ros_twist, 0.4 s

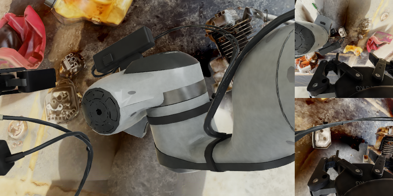R 464 209 113, 51 -7 -86, 31 -91 26, 87. L 349 364 402, 46 2 -89, -1 100 1, 88. Camera 153 19 855, 31 29 -90, 8 -96 -28

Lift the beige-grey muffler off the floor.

right_twist: {linear: {x: 0.020, y: 0.187, z: -0.062}, angular: {x: 0.53, y: -0.23, z: 0.25}}
right_gripper: {position: 0.087}
left_twist: {linear: {x: 0.000, y: 0.000, z: 0.000}, angular: {x: 0.00, y: 0.00, z: 0.00}}
left_gripper: {position: 0.088}
